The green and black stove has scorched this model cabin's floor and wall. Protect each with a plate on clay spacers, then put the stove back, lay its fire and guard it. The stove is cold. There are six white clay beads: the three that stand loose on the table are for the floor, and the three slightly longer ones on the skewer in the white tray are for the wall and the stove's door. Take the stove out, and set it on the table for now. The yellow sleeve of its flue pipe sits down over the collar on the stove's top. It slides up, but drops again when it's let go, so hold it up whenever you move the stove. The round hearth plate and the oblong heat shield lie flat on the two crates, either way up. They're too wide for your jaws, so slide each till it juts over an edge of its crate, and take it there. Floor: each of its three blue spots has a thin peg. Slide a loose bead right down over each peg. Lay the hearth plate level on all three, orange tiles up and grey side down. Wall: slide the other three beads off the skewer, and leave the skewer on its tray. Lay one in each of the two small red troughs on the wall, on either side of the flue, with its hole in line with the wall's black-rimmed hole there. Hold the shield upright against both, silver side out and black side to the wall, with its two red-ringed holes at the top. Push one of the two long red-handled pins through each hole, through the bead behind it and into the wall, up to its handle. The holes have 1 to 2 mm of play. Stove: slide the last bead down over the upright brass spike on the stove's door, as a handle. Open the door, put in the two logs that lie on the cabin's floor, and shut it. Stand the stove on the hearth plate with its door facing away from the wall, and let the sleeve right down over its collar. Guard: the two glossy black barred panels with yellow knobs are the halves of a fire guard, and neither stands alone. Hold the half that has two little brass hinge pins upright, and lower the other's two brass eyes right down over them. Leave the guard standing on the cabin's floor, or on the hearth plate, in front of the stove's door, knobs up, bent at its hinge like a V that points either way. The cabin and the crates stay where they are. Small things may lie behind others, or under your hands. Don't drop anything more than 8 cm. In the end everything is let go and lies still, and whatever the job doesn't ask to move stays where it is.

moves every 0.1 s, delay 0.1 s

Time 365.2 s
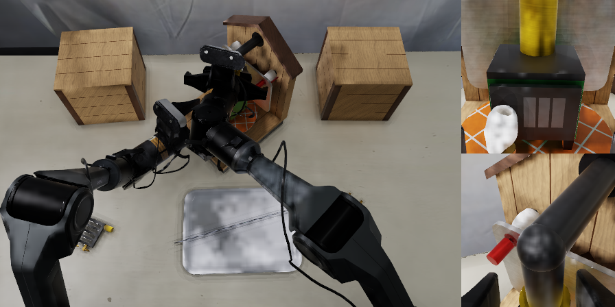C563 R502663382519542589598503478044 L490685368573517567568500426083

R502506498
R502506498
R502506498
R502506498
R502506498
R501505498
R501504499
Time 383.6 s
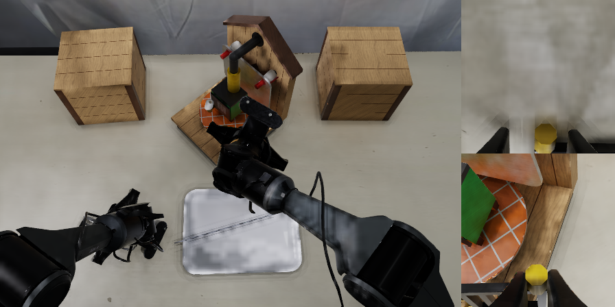C563 R510679350518571568591515461011 L431714311450584522462502407031

R475501507509485482490 L498503497
R477501506509486483490 L498503497
R485500504506490489490 L498503497
R491500502503494494490 L498503497
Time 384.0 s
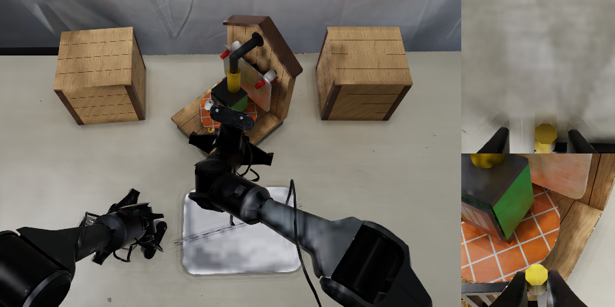C563 R503679352518561577597503475011 L431714311450584522462502407031

R495500501501497497490 L498503497
R496501500500498497490 L498503497
R497502500500498498490 L498503497
R497502500500498498490 L498503497
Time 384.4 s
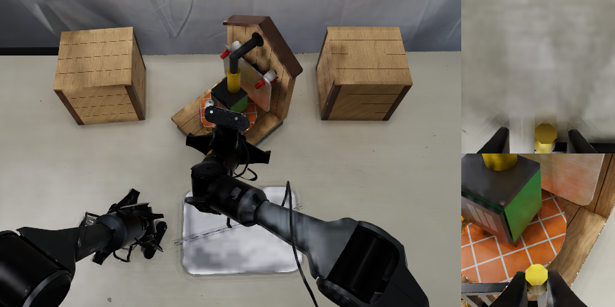C563 R503679352518560578597502475011 L431714311450584522462502407031

R497502500 L498503497
R497502500500498498490 L498503497
R497502500500498498490 L498503497
R497502500500498498490 L498503497
R497503500 L498503497
R497502500 L498503497
R497502500 L498503497
R497501499 L499503497
R497501499 L498503497
R497501500 L498502497
R497501500 L498501497
R497501500 L498501497499500501468
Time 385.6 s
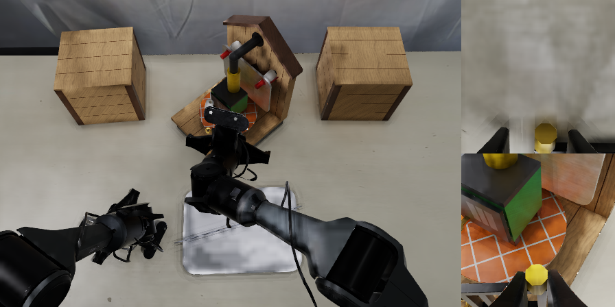C563 R503679352519560577597501476011 L431714311450584522462502407031

R497501500 L498501497499500501468
R497501500 L500501499500500500482
R498501500 L502501500500500499489
L502501500500500499489
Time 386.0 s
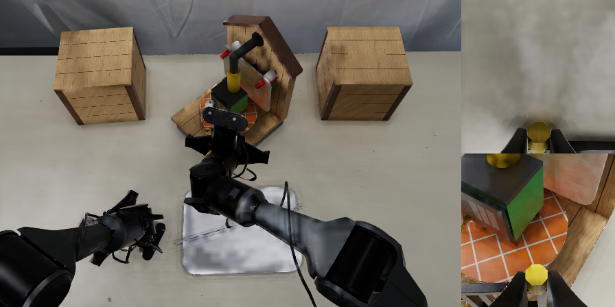C563 R502680352518560578597500477011 L430714310449583521463500407011

L502501500500501499489
L502490500
L502479500
L502472501
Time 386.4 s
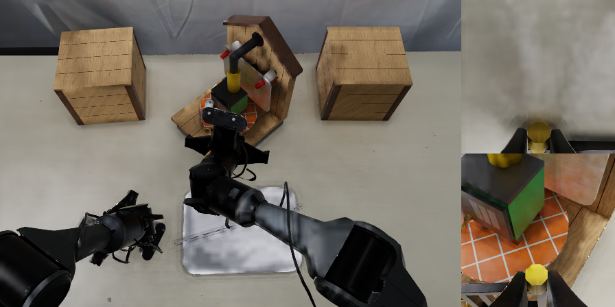C563 R502680352518560578597500477011 L431712310449583521461500408011

L501468501
L501475502
L501484502
L501490503
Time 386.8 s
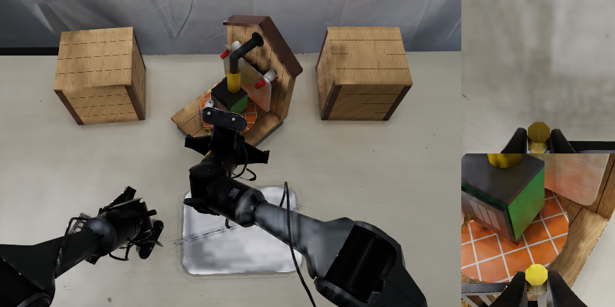C563 R502680352518560578597500477011 L430706309449584521461499408011

L502492503
L502492503
L502492503
L502492504
L502492504
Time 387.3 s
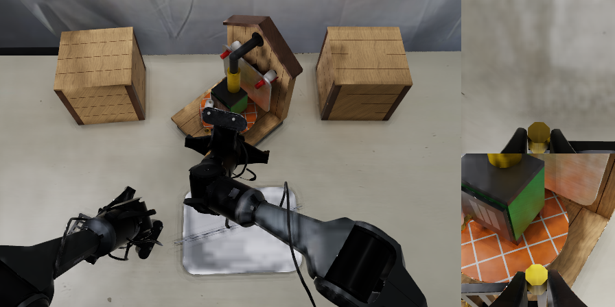C563 R502680352518560578597500477011 L431706309449583521462499408011

L501493503
L501494502
L501495502
L501495502
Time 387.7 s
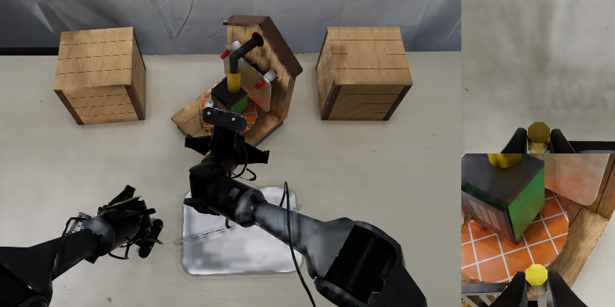C563 R502680352518560578597500477011 L431706310449583521462500408011

L501495502
L501495502
L501495502
L501495502
L501496501
L501498501
hold
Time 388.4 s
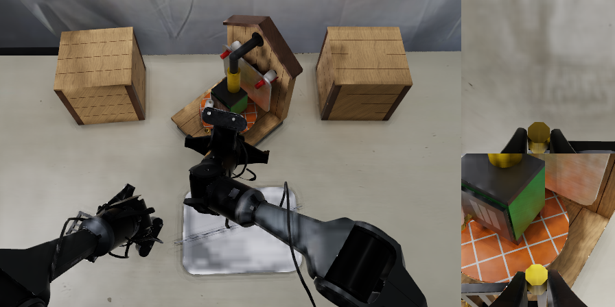C563 R502680352518560578597500477011 L431705310449583521462501407011

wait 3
L504493509500497497490
L509487518500495494490
L514480530499492488490
L517476536498490484490
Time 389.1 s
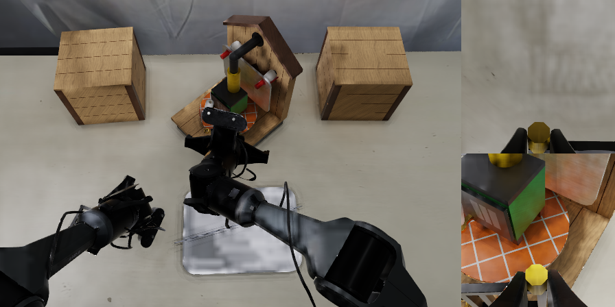C563 R502680352518560578597500477011 L433700316454586520467505406011

L518478536497490482490
L518482533495490481490
L518487529495491480490
L519490528495492479490
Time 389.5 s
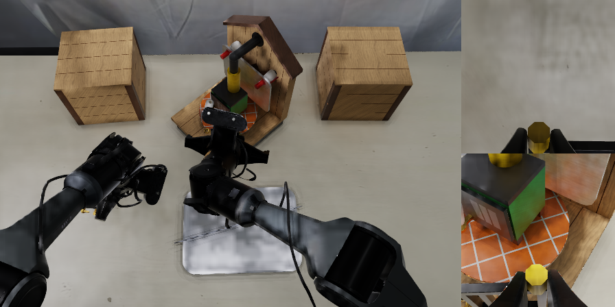C563 R502680352518560578597500477011 L439692329472595513481508402011

L521493527495494478490
L522496526496494477490
L523498525496495477490
L524499524497495477490
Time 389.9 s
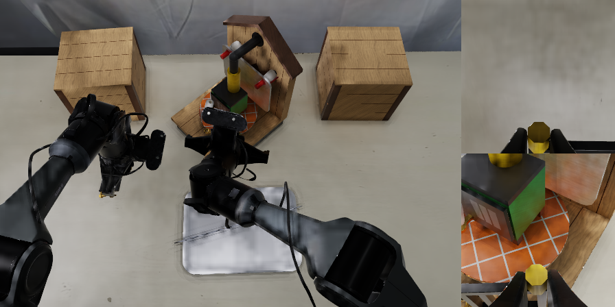C563 R502680352518560578597500477011 L445689338496600508491508401011

L525499525498495477490
L526499525498495476490
L526499525498494476490
L527499525499494476490
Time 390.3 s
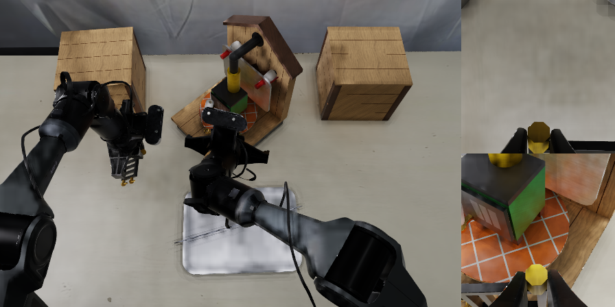C563 R502680352518560578597500477011 L453688346521597507500507400011

L527498525499494476490
L527497526500494477490
L526496526500493477490
L526495526500493477490
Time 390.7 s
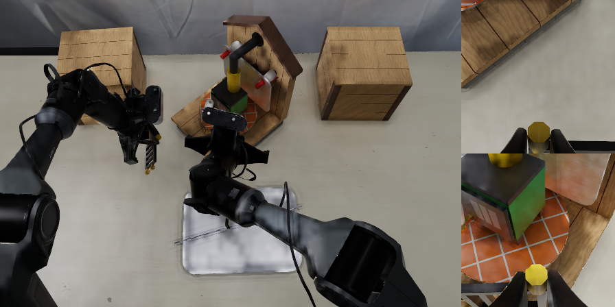C563 R502680352518560578597500477011 L461687354545589509508506401011

R497501503 L525494527501492476490
R493503506 L524493528502492476490
R491503509 L523491530502491477490
R490502510 L521490532503490477490
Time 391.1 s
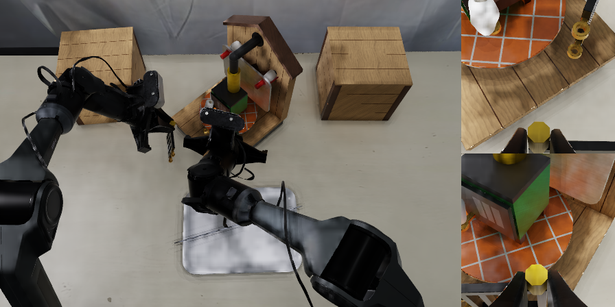C563 R500681353518560578598499478011 L469685362566574514517503401011

R494500507 L519492532503489479490
R499499504 L517494531503489481490
R502498502 L513502525502492488490
R502498502 L510508520501494493490
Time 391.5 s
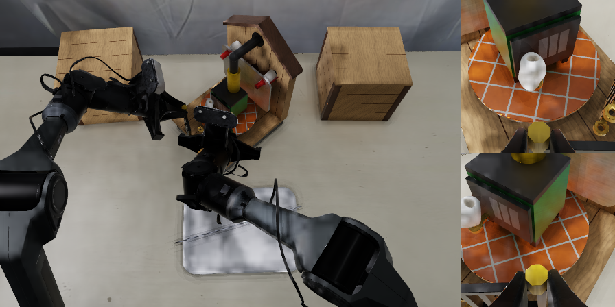C563 R498682355517560578598499479011 L475683371578558522527501404011

R502497502 L505508513500496497490
R503498501 L503505508500497499490
R503498501 L503502504
R503498501 L503501504
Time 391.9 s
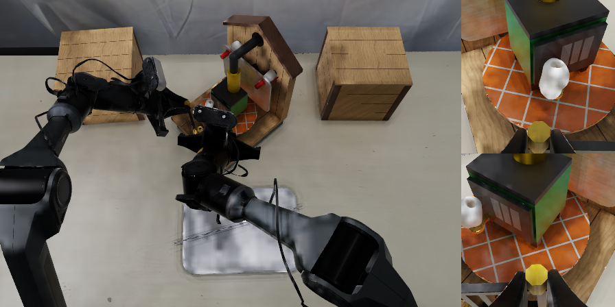C563 R498682355517560578598499479011 L475685373579557524529500404011

R503498501 L502501504
R503498501 L502501504
R503498501 L502501504
R503498501 L502501504
R503498501 L502501503
R502498501 L502501503
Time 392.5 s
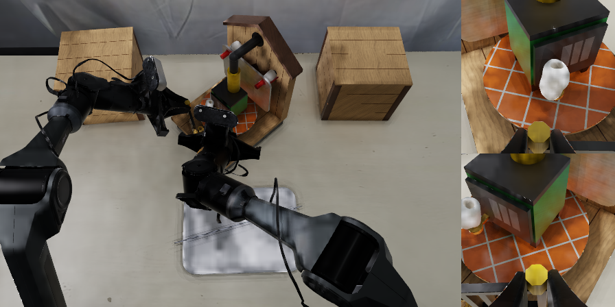C563 R498682355518560578598500478011 L476684373579557524529500404011

R501498500 L502501503
L502501502
L502501502
L502501502
L501501502
L501501502
L501502502
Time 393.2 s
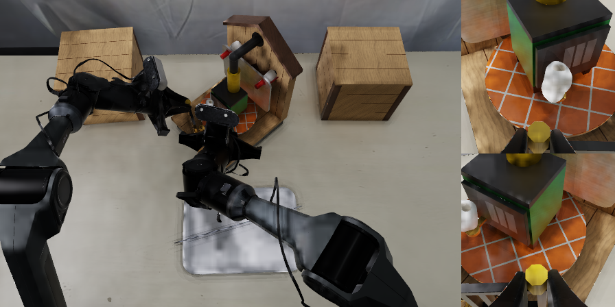C563 R499681355518560578597500477011 L476684373578557525530501405011

L501502501
L501501501
L501502501
L501502501
L501502501
R497499501 L501502501
R495499502501500501490 L501502501
R492501502
R490505502501499501490
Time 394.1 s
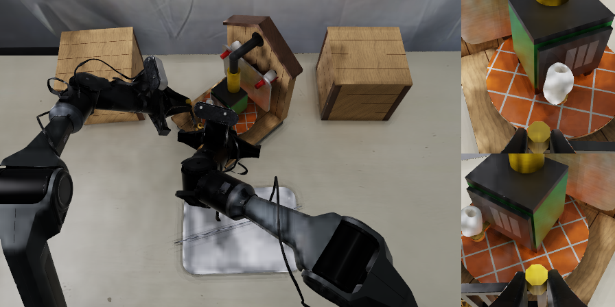C563 R498680356518560578597501477011 L476684374578557525530501405011

R492505501
R494504500
R496503500
R496503500
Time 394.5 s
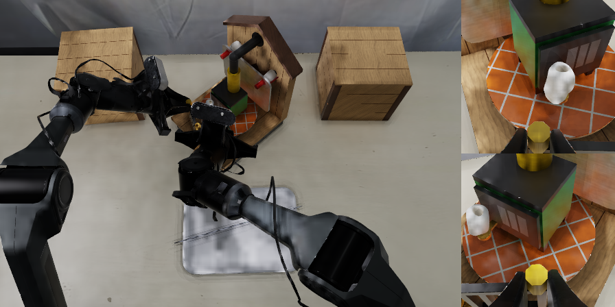C563 R496681356517559578597502477011 L476685374578557525530501405011

R496503500
R497503500
R497503500
R497503500
R497503500
R497503500
R497503500
R497503500
R498502500
hold
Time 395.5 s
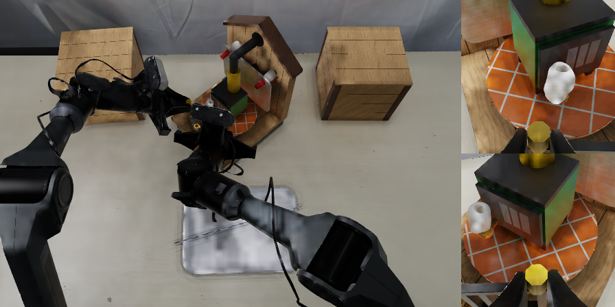C563 R496681356517559579597502477011 L476685374578557525530501405011

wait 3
R500501500
R501502501
R501503501
R501504501
R502504500
